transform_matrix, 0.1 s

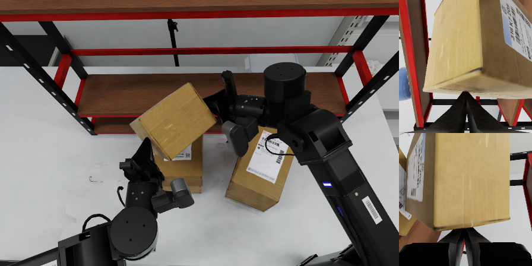R 357 -7 360, 39 86 -34, 25 26 93, 0. L 255 106 361, 100 4 -7, -6 -7 -100, 0. Camera 66 -15 795, 45 3 -89, 1 -100 -3
right matrix: -0.887 0.255 0.385 0.357 0.446 0.256 0.858 -0.007 0.120 0.933 -0.341 0.360; gripper: 0.000
left matrix: 0.046 -0.063 0.997 0.255 -0.997 -0.071 0.041 0.106 0.068 -0.995 -0.066 0.361; gripper: 0.000

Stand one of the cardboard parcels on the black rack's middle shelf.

right matrix: -0.952 0.202 0.231 0.339 0.271 0.203 0.941 0.039 0.143 0.958 -0.247 0.370
left matrix: -0.072 -0.039 0.997 0.278 -0.997 -0.017 -0.073 0.097 0.020 -0.999 -0.037 0.358
